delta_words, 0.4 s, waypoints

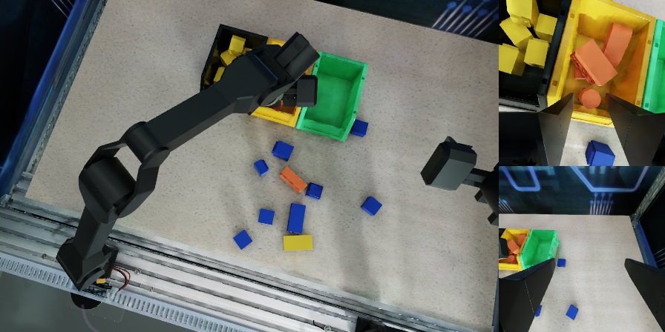R 344 461 118, 16 66 73, 97 2 -23, 86. L 53 665 302, 16 91 38, 99 -15 -7, 39. Camera 750, 0 98 20, 100 0 0

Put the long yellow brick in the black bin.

R right 0 L right 6 up 60 near 46 tipnear 1 cw 8 tipleft 2 close 1
